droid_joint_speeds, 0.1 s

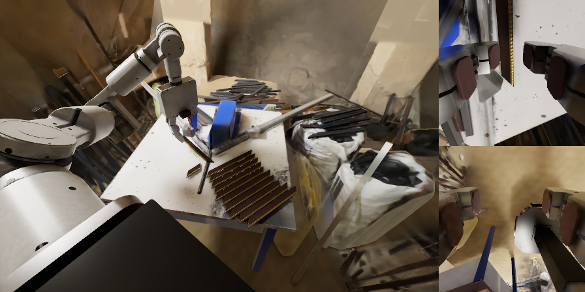R joints -28 106 118 -106 111 -144 -158, 360 -453 226, -4 -1 -100, -100 -4 4, 101. L joints -139 -44 118 -104 -61 121 69, 502 617 150, 8 5 -100, -97 24 -7, 45. Torso joints 182. Base. Head 39 41. Camera 46 37 725, 58 47 -66, 63 -78 0

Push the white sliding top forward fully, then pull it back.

[0.00, 0.00, 0.00, 0.00, 0.00, 0.00, 0.00, 0.00, -0.01, -0.19, 0.25, -0.20, 0.44, -0.18, -0.24, 0.56, 0.000, 0.000, 0.000, 0.00, 0.00, 0.00]
